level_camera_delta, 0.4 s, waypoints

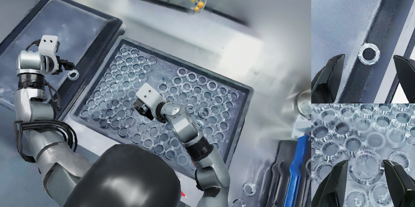R -48 616 216, -63 64 44, 60 5 80, 40. L -333 626 363, 5 88 46, 99 -1 -10, 61. Camera 710, 0 94 33, 100 0 0

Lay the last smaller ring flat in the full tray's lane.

R496506504500497494485 L497498500501499501501
